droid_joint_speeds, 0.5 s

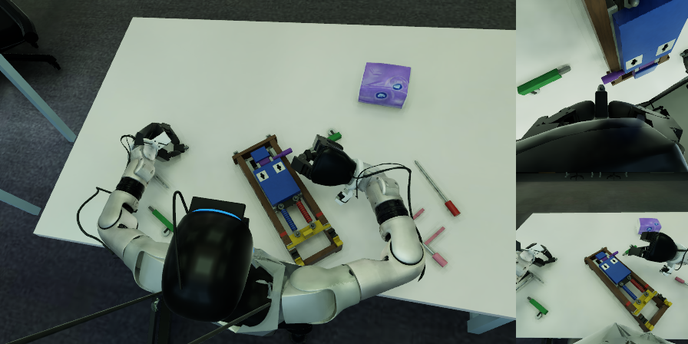R joints -49 -65 55 10 -67 -24 -67, 331 -81 118, 55 55 -63, -40 84 37, 11, tips -27 77 126, -26 96 121, -56 44 53. L joints -33 62 -36 23 -10 27 -6, 366 294 12, 19 -56 -81, 95 30 1, 23, tips 23 68 122, 28 102 123, 53 40 49. Camera -98 -164 902, 42 21 -88, 20 -97 -14

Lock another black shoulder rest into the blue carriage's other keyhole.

[0.01, 0.01, -0.01, 0.01, -0.01, 0.01, -0.02, 1.00, 0.000, 0.000, 0.000, 0.000, 0.000, 0.000, 0.000, 0.000, 0.000, 0.00, 0.00, 0.00, 0.00, 0.00, 0.00, 0.00, 1.00, 0.000, 0.000, 0.000, 0.000, 0.000, 0.000, 0.000, 0.000, 0.000]
